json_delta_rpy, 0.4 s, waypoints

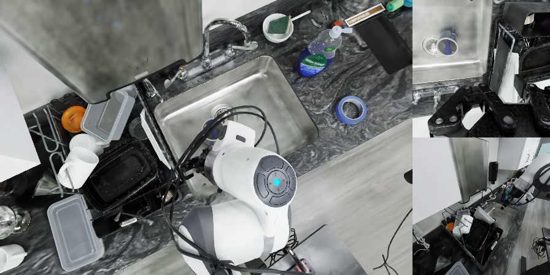R 593 -26 288, 39 15 -91, 9 98 20, 47. Camera 491 14 975, 19 -12 -97, -56 -83 0

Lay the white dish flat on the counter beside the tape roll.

{"arm": {"position": {"x": 85.2, "y": 50.8, "z": -11.1}, "rotation": {"roll": 7.4, "pitch": -6.1, "yaw": 7.3}, "grip": 0.45}}
